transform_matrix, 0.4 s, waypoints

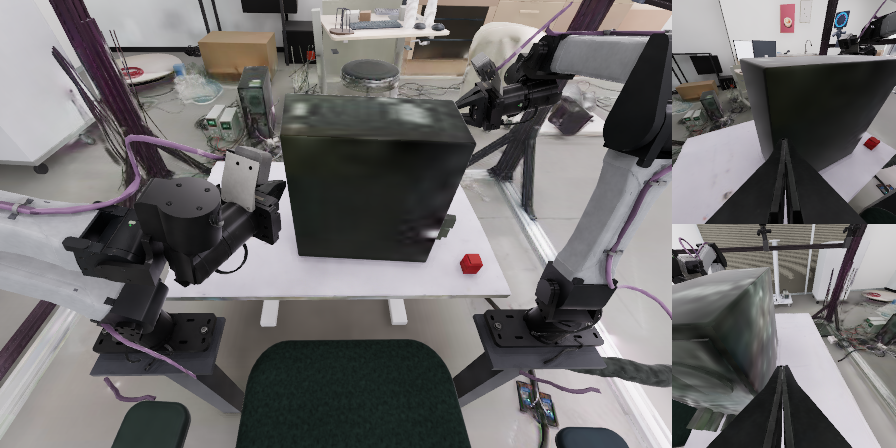R 367 -213 277, 5 96 -27, 100 -6 -3, 0. L 147 125 261, 88 -47 -11, -47 -88 0, 0. Camera -209 43 565, 67 -2 -74, -2 -100 2
right matrix: 0.044 0.998 0.051 0.367 0.272 -0.061 0.960 -0.213 0.961 -0.028 -0.274 0.277; gripper: 0.000
left matrix: 0.099 -0.469 0.878 0.147 -0.058 -0.883 -0.466 0.125 0.993 -0.004 -0.114 0.261; gripper: 0.000

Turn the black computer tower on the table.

right matrix: 0.012 1.000 -0.016 0.363 0.201 0.013 0.980 -0.191 0.980 -0.015 -0.201 0.284
left matrix: 0.069 -0.463 0.884 0.154 -0.041 -0.886 -0.461 0.112 0.997 -0.004 -0.081 0.275
